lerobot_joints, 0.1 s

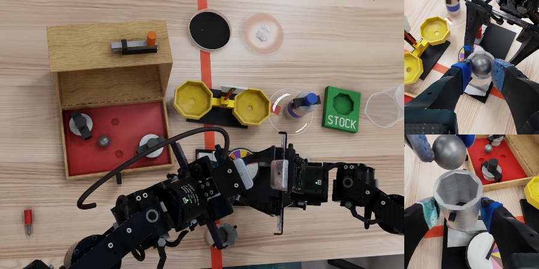R joints 28 39 -71 71 17 34 22, 233 -3 106, 11 91 -41, 99 -12 1, 40. L joints -16 -50 55 109 -36 -15 20, 229 11 163, 32 -75 -58, -92 -39 0, 21. Camera 152 207 873, 20 -20 -96, -4 -98 20
{"right_j1.pos": 27.6, "right_j2.pos": 39.5, "right_j3.pos": -71.0, "right_j4.pos": 71.2, "right_j5.pos": 16.6, "right_j6.pos": 34.3, "right_j7.pos": 22.1, "right_grip.pos": 44, "left_j1.pos": -16.2, "left_j2.pos": -49.6, "left_j3.pos": 55.4, "left_j4.pos": 109.0, "left_j5.pos": -36.2, "left_j6.pos": -15.0, "left_j7.pos": 20.4, "left_grip.pos": 23}

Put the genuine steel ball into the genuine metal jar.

{"right_j1.pos": 27.6, "right_j2.pos": 39.5, "right_j3.pos": -71.0, "right_j4.pos": 71.2, "right_j5.pos": 16.6, "right_j6.pos": 34.3, "right_j7.pos": 22.1, "right_grip.pos": 0, "left_j1.pos": -16.2, "left_j2.pos": -49.5, "left_j3.pos": 55.5, "left_j4.pos": 109.6, "left_j5.pos": -36.1, "left_j6.pos": -15.1, "left_j7.pos": 20.2, "left_grip.pos": 0}
